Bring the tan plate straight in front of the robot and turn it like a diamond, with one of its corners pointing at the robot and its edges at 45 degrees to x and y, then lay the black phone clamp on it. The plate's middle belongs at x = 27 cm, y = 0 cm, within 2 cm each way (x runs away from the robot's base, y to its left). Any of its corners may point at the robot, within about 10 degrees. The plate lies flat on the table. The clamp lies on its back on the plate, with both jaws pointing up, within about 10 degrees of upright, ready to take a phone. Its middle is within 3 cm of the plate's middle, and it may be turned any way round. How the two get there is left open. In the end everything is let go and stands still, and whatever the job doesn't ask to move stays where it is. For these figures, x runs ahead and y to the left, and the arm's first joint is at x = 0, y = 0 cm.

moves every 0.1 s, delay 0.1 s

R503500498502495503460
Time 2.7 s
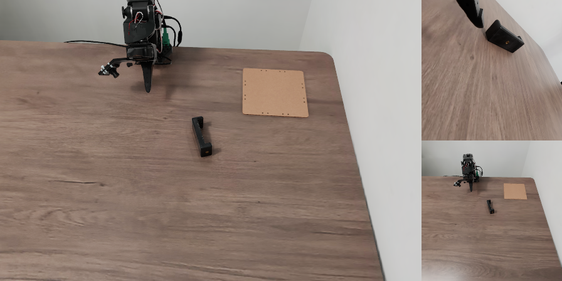C554 R469641380506570429510571570115

R505499496502491507460
R512499492505481513460
R517499488508473518460
R520499486509468521462
R521498485509466521476
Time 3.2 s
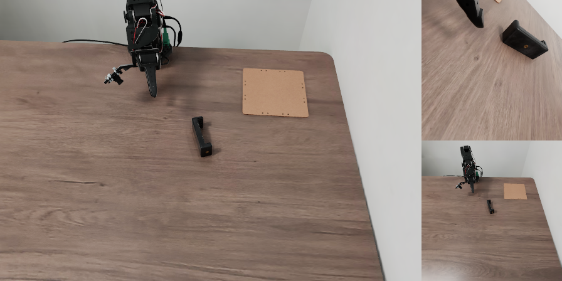C554 R474642377510580440474560576053

R522497484508466520491
R523497484508465519500
R522500484509464519500
R522501484509464517500
R522502484509464516500
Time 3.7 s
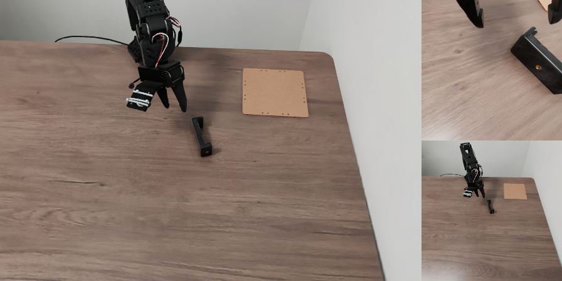C554 R484642370511591461420532552037

R523502483509463515500
R522502484509464513500
R521501484509466511500
R516499488506475507500
R512498491504482504500
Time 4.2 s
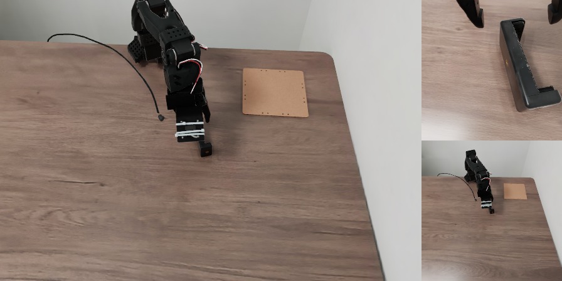C554 R495645362503599487400502492037

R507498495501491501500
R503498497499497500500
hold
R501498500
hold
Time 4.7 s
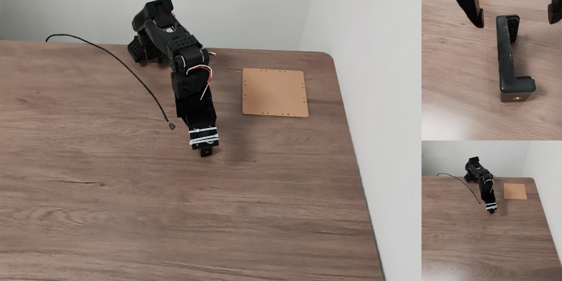C554 R497645360502599490402500481037

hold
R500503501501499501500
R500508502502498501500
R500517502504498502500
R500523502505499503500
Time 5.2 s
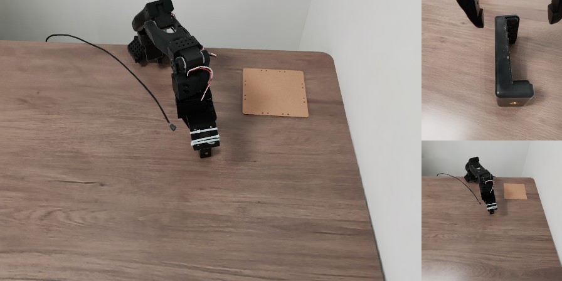C554 R497646360501600492402499479037

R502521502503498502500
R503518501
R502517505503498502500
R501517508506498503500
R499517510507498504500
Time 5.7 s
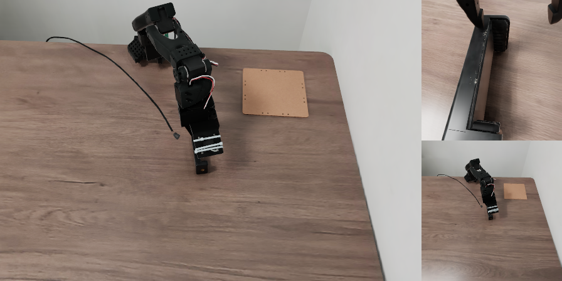C554 R498649358503599487402500478037

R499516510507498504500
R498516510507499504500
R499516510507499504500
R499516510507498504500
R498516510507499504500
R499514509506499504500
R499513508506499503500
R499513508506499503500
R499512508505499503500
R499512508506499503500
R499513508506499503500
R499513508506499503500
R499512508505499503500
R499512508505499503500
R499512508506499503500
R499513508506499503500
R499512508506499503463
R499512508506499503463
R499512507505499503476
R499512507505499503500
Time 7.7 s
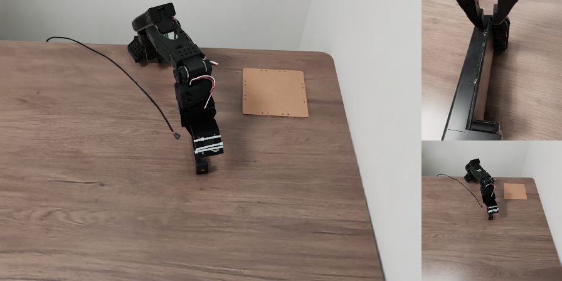C554 R499649358503599487402500478002

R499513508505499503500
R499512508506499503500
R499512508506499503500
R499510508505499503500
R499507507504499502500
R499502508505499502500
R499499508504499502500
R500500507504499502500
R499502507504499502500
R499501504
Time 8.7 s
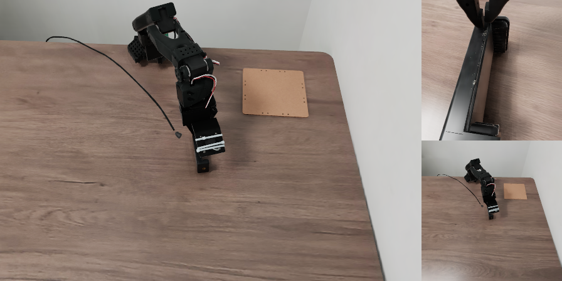C554 R499649359503599489403500477000

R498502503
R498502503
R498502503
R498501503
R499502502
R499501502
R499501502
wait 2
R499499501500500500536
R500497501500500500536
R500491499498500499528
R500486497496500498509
